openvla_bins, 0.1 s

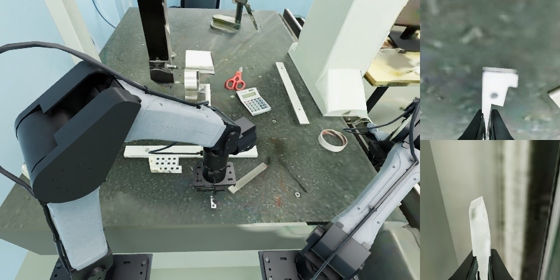R 555 86 734, -11 66 74, 99 8 7, 10. L 6 140 585, -4 67 74, 100 -3 8, 7. Camera 559, 2 -65 -76

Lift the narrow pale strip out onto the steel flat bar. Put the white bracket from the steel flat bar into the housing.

120 117 112 128 128 128 0 114 121 124 129 120 118 0
